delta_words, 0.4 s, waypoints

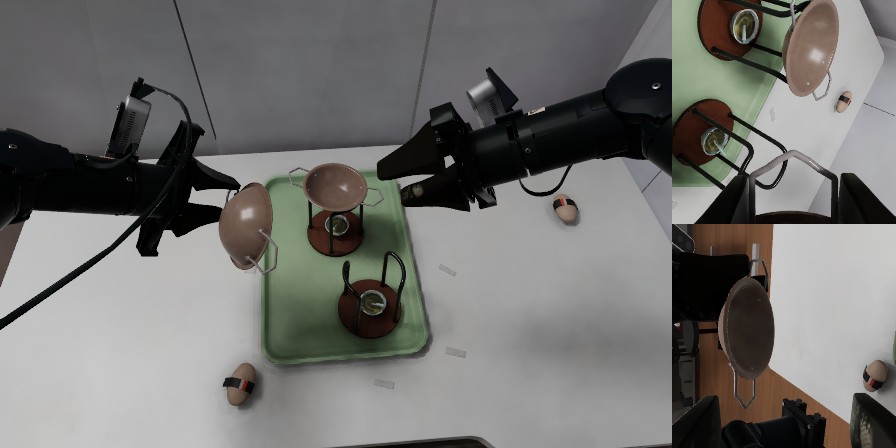R 68 370 305, -87 49 5, 49 86 10, 56. L -139 441 340, 67 64 38, 45 -75 48, 37. Camera 699, 0 83 56, 100 0 0

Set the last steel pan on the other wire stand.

R left 6 up 52 near 50 tipnear 28 cw 23 tipleft 16 open 1 L right 34 up 53 away 2 tipnear 7 ccw 18 tipright 18 close 22
